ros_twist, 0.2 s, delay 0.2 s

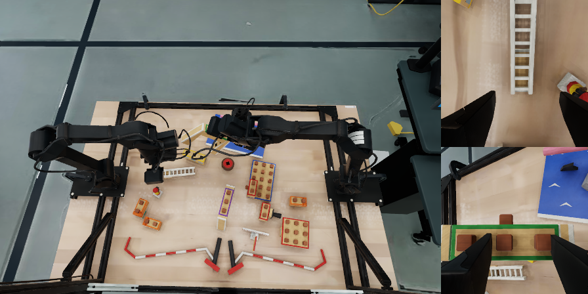R 136 16 202, 47 47 -74, -6 -83 -56, 45. L 42 255 109, -3 -4 -100, -99 -13 3, 53. Camera -307 13 1034, 42 1 -91, 2 -100 0

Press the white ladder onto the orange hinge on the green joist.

right_twist: {linear: {x: 0.000, y: 0.000, z: 0.000}, angular: {x: 0.00, y: 0.00, z: 0.00}}
right_gripper: {position: 0.000}
left_twist: {linear: {x: -0.001, y: 0.007, z: -0.024}, angular: {x: 0.03, y: 0.00, z: 0.01}}
left_gripper: {position: 0.053}
